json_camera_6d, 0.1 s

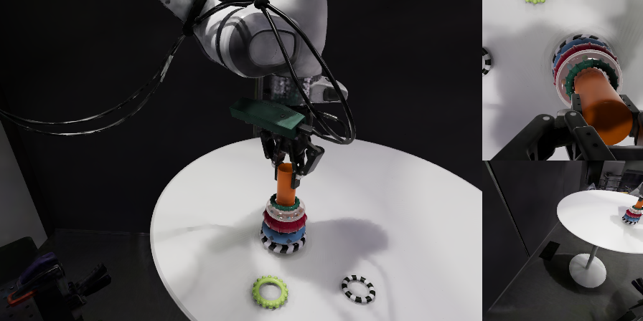R 94 38 634, 0 88 48, -69 -35 63, 40. Camera 506, -1 -87 -49
{"arm": {"position": [0.094, 0.038, 0.634], "rotation": [-0.721, 0.337, -0.605, -0.693, -0.346, 0.633], "gripper": 0.040}}

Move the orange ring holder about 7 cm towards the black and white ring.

{"arm": {"position": [0.109, 0.029, 0.618], "rotation": [-0.721, 0.339, -0.604, -0.692, -0.346, 0.633], "gripper": 0.000}}
